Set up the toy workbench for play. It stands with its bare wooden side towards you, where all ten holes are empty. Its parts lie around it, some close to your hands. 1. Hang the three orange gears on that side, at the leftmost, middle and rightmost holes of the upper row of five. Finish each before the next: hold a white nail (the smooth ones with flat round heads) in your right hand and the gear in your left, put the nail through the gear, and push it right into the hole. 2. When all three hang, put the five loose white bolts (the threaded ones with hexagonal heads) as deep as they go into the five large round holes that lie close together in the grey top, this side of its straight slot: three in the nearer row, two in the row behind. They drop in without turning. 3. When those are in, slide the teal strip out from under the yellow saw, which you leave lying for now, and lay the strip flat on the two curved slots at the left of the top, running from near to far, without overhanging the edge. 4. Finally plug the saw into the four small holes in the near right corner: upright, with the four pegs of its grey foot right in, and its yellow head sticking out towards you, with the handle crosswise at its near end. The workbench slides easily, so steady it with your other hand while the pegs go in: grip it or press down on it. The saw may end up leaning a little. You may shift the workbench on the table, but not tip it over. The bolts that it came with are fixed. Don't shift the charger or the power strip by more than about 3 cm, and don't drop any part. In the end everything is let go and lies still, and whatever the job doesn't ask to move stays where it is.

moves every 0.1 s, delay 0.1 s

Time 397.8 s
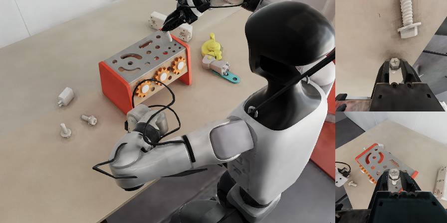C551 R494642444420561500507509599023e570615421 L480693360493599488576497435022e482635328

R483487500497505511490
R488487500498503508490
R493492499499501506490
R496497498499500504490
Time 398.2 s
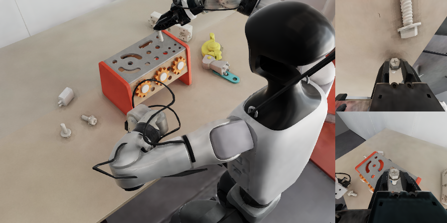C551 R490642445416555502511513599023e569618421 L480693360493599488576497435022e482635328

R498499497500500503490
R498498497500500503490
R498498497500499503490
R498496498500499503490
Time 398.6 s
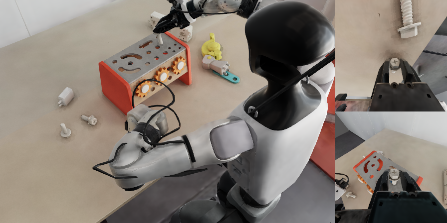C551 R490645444416554503512513598023e569619422 L480693360493599488576497435022e482635328

R498493499500500503490
R499492499
R499491499
R499491498
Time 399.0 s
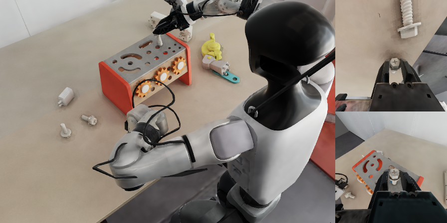C551 R490645445416554503512513598022e569620422 L480693360493599488576497435022e482635328

R498491498
R499491498
R499491499
R498491498
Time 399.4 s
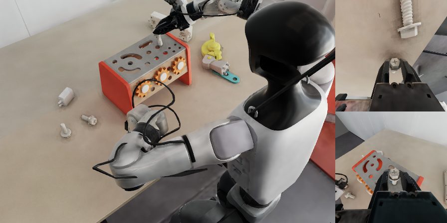C551 R490645445416554503512513598022e569620422 L480693360493599488576497435022e482635328

R498491499
R498491498
R498491498
R498491498
R498491498
R497492497
R496494497
R495497497500500500490
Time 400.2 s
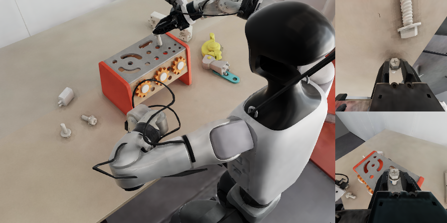C551 R489645444415553503512514598022e569620422 L480693360493599488576497435022e482635328

R495498496
R496500497
R496500498
R497500498
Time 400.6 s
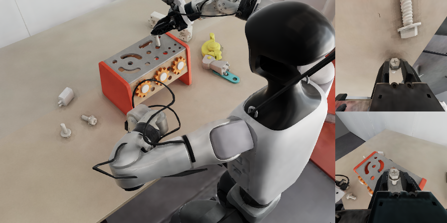C551 R488645443416554503512514598022e568620422 L480693360493599488576497435022e482635328

R498499500
R500498501
hold
hold
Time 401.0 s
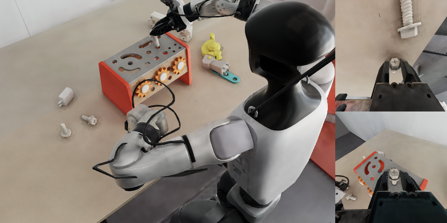C551 R487645443416553503512514598022e567620422 L480693360493599488576497435022e482635328

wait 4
R500500500
R500502500
R501503499
R501505499
R501506499
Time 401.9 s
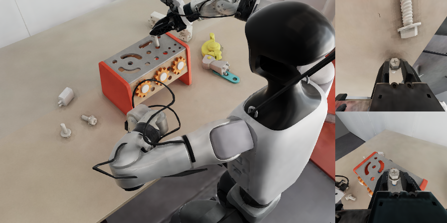C551 R488645443415553503512514598022e568621422 L480693360493599488576497435022e482635328

R501506499
R500505500
R500504501
R499505501
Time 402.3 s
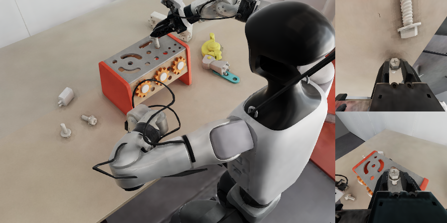C551 R488646443415553503512513598022e568621422 L480693360493599488576497435022e482635328

R499506501
R498506501
R498506501
R499506501
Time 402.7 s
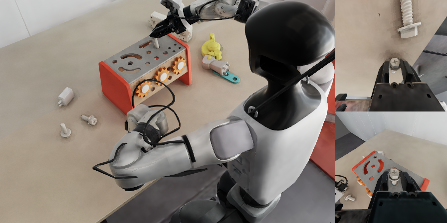C551 R487647443415553503512514598022e568622422 L480693360493599488576497435022e482635328

R500506500
R501507499
R501508499
R501507499
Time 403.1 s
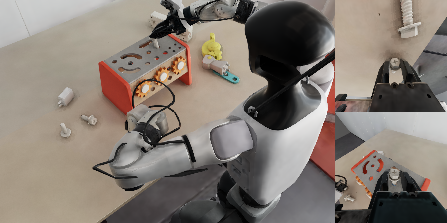C551 R487649443415553503512514598022e568622422 L480693360493599488576497435022e482635328

R501504500
R501503500
R500503500
R500503500
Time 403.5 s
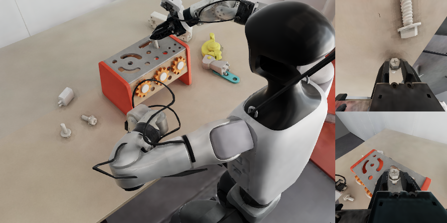C551 R487649443415553503512514598022e568623422 L480693360493599488576497435022e482635328

R501503500
R500503500
R500503500
R500503500
R500502500
R500503500
R500503500
R500503500
R502507499502500502490
R503510498503500505490
R502510497504500507490
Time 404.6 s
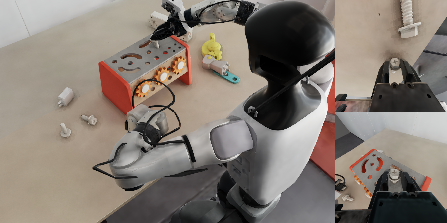C551 R488652443414551504512514598022e569624423 L480693360493599488576497435022e482635328

R500502498504499506490
R499500498504499505490
R500502499504500505490
R502506499504500506490
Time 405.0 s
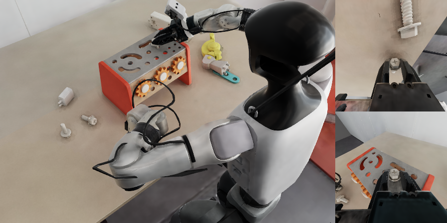C551 R488653442411546505511511599022e573628424 L480693360493599488576497435022e482635328

R502505498504500507490
R500501498503500505514
R499499498502500503511
R499499499501500501508
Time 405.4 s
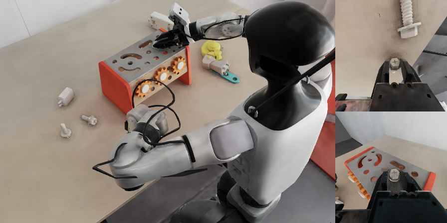C551 R489655442409541507511508599032e575631424 L480693360493599488576497435022e482635328

hold
hold
hold
hold
hold
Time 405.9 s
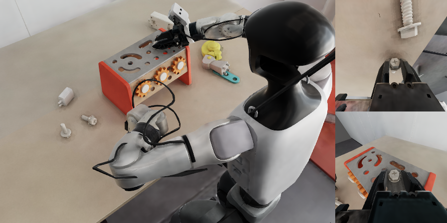C551 R489655442409541507511508599032e575631424 L480693360493599488576497435022e482635328

hold
hold
R510493502 L500486504502499500490
R519486505499500501500 L500471509505498500490
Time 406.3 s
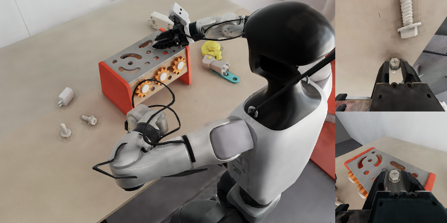C551 R490654443409540507511507599032e577630424 L480692360493599489576498435022e482634328

R526481506 L501461512506497499490
R516486501497500502500 L503473508504498498490
R521498504497500502506 L503479513507497497490
R527506508496500503506 L503481519510495497490
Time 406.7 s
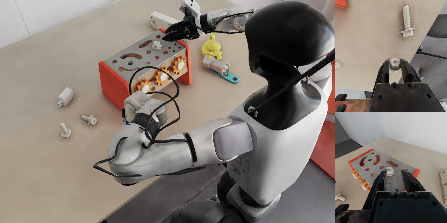C551 R497650444408539507512509599034e584628425 L480681364494600495577501437022e481629328

R535508514497501504500 L501476526513493497490
R533507512498500504500 L500476528514492497490
R533507512499500504500 L501478529514492496490e498494508
R534507513 L501479529514493496490e498494509
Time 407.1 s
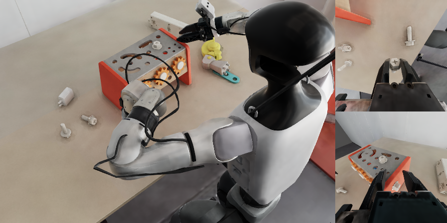C551 R510655450408537508514513598037e593630424 L480673373497599511582509443022e481629330

R534508514 L502479529514493494490
R535508514 L503480529513493493490
R536509516 L502476532514493494490
R537510518502500499500 L501474532514494493490
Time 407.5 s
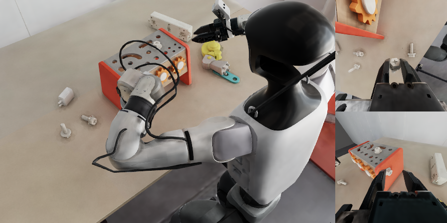C551 R522658455407535507513513598037e600631422 L481666383502596526586512451022e480628334

R538512517502500498500e513506494 L501474532514494492490
R539513517502500497500e511507494 L502474532514495492490
R539510518503499498500 L503473533514496491490
R538506520504499498500 L502473533513496491490
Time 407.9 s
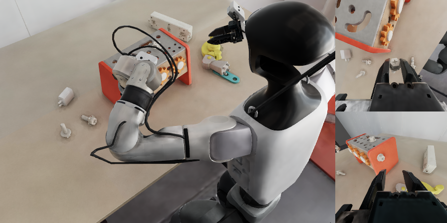C551 R534663459408538506511511599037e604633420 L482658394508591541590511458022e480628340

R539510520504499497500 L502473533513496490490
R527507513502500497500 L503474535513497490490
R515505507 L503475537513497489490
R506503501 L503476536513497490490e503495520
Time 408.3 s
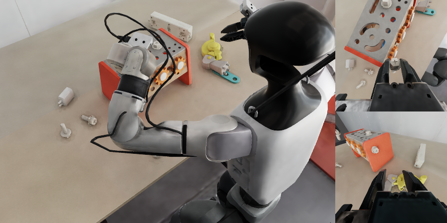C551 R543664464408539506509508599037e605634420 L483650406517582554592505462022e480628347

R505503502 L502477536513497490490e504495520
R505503501 L506478537512499488490
R505503501 L506480537512500488490
R505503501 L504480537512500488490
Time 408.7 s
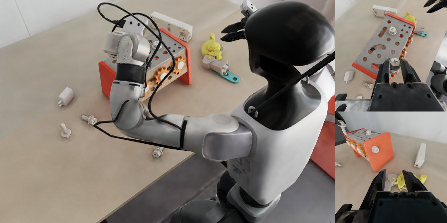C551 R543664464408539506510507599037e605634420 L484644416524573564594499466022e482628354

R505502502 L504481538512501488490
R505502502 L505482537511501489490
R503502501 L504485533510500490490
R503502501 L503488529509500492490
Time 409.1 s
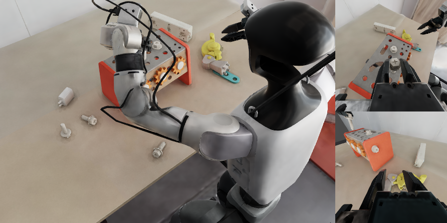C551 R543665464408540506510507599037e605634420 L485640430535559573593488465022e486628363

R503502501 L504489525509501493490
R503502501 L504489521508501495490
R503502501 L504490517507501496490
R502501501 L504491512505502498490
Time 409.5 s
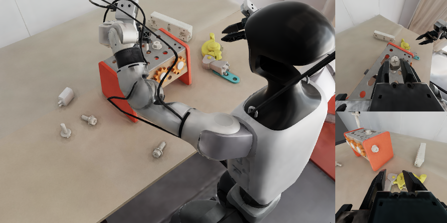C551 R544665464409540506510508599037e605634419 L485639437539550577592482465022e488627367

R502501501 L504495507503502500490
L505498504
L507501503502502501490
L507502503502502501490
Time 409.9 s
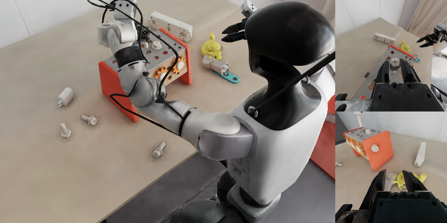C551 R544665464409540506510508599037e605634419 L484640438539549578592482465022e489628368

L507501504502502501490
L508499504502503500490
L508497503502503500490
L507495503502502500490
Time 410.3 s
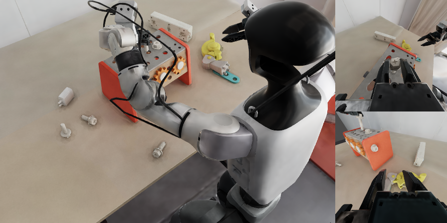C551 R544665464409540506510508599037e605634419 L484642438539549578592482465022e489629368

L506494502
L507493502502502501490
L507494502502503501490
L506494502502502501490
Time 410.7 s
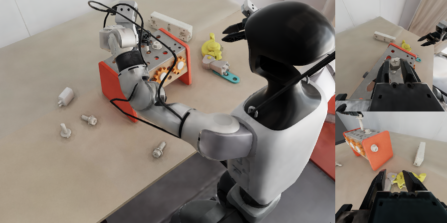C551 R544665464409540506510508599037e605634419 L485642438539548578592482465022e489630368

L505494502
L505494502
L506494502
L506494502
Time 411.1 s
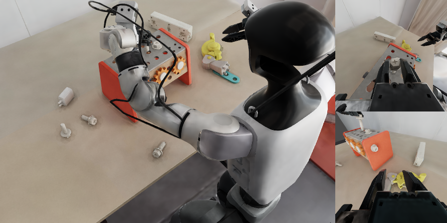C551 R544665464409540506510508599037e605634419 L485643438539548578592482465022e489630367

L506494502
L505494502
L505494502
L505494502
L505494502
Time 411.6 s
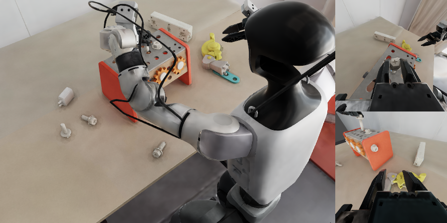C551 R544665464409540506510508599037e605634419 L485643438539548578592482466022e489630367

L506493502
L505493502
L506493502
L505494502
L505494502
L505494502
L506495502
L506497503
L507498503501501500490
L507498503
L508498503500501500490
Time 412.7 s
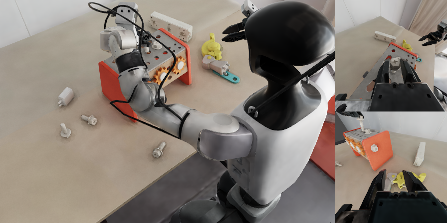C551 R544665464409540506510508599038e605634419 L485644439538549579592482466022e489631367

L508498503
L508498503
L507498502
L507500502
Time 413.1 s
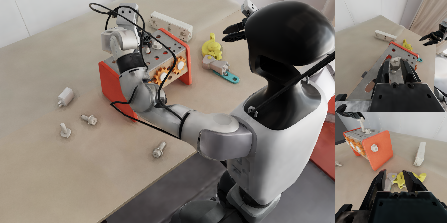C551 R544665464409540506510508599038e605634419 L485645439538549579593482467022e489632367

L507501502
L506502502
L505502503
L504503503
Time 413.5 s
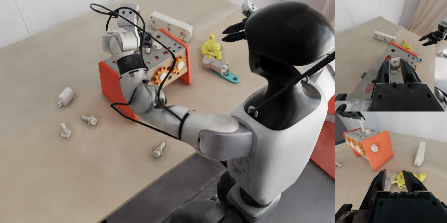C551 R544665464409540506510508599038e605634419 L486645439538548579592482466022e489632367

L504504503
L504500504
L504499504
L504500503
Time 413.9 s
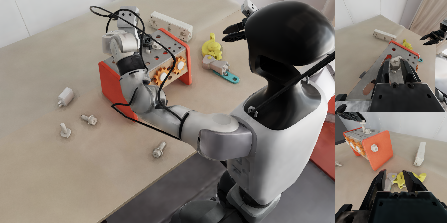C551 R544665464409540506510508599038e605634419 L485647439539549578592480467022e489633368

L504499503
L504500502
L504501501
L504499501
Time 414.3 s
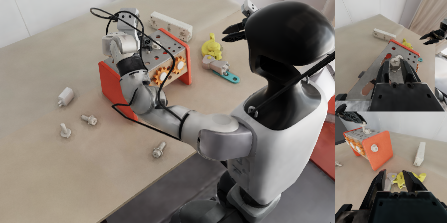C551 R544665464409540506510508599038e605634419 L485649439539549578592480466022e489634367

L504495502
L503494502
L503494502
L503494502
L503494502
L503494502
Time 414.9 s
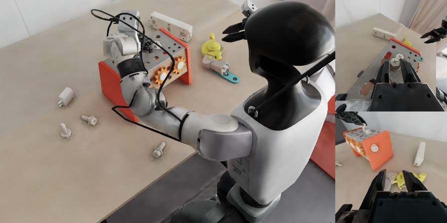C551 R544665464409540506510508599038e605634419 L486649439539549578592481466022e489634367

L502494502
L502495502
L502497501
L502498501
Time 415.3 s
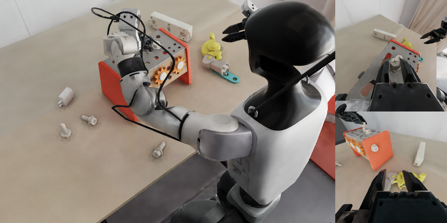C551 R544665464409540506510508599038e605634419 L486648439539549578592482466022e489634367

L502498501
L502499501
L502499500
L502498500
L502498501
L501499500
L501500500
